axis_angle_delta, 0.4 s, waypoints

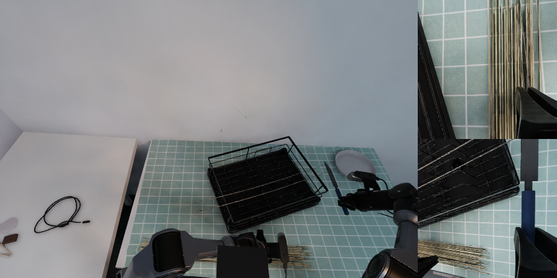R 290 -410 184, 31 23 -92, 4 -97 -23, 15. L 135 -152 39, 10 -44 -89, -99 0 -11, 3. Camera -50 53 925, 63 4 -77, 6 -100 0

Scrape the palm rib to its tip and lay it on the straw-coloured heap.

right position: -0.1 0.0 0.1; rotation: 0.26 -0.23 0.94 0.8; gripper: 0.0
left position: 0.0 0.6 -0.9; rotation: 0.99 0.07 -0.13 1.7; gripper: 0.2
